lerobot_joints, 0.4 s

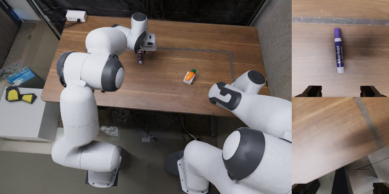R joints -21 -16 -2 -165 0 149 48, 321 -382 172, 0 0 -100, -43 -90 0, 78. L joints -5 35 -10 -102 9 136 24, 641 99 122, -1 1 -100, 3 -100 -1, 46. Camera -21 23 1046, 36 2 -93, 7 -100 1
{"right_j1.pos": -20.9, "right_j2.pos": -16.1, "right_j3.pos": -1.7, "right_j4.pos": -165.2, "right_j5.pos": -0.5, "right_j6.pos": 148.9, "right_j7.pos": 48.2, "right_grip.pos": 100, "left_j1.pos": -4.5, "left_j2.pos": 35.5, "left_j3.pos": -9.6, "left_j4.pos": -101.6, "left_j5.pos": 8.6, "left_j6.pos": 135.7, "left_j7.pos": 24.3, "left_grip.pos": 59}

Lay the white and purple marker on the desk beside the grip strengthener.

{"right_j1.pos": -20.9, "right_j2.pos": -16.2, "right_j3.pos": -1.7, "right_j4.pos": -165.2, "right_j5.pos": -0.5, "right_j6.pos": 148.9, "right_j7.pos": 48.2, "right_grip.pos": 100, "left_j1.pos": -5.0, "left_j2.pos": 44.2, "left_j3.pos": -7.8, "left_j4.pos": -90.5, "left_j5.pos": 7.4, "left_j6.pos": 134.2, "left_j7.pos": 21.2, "left_grip.pos": 60}
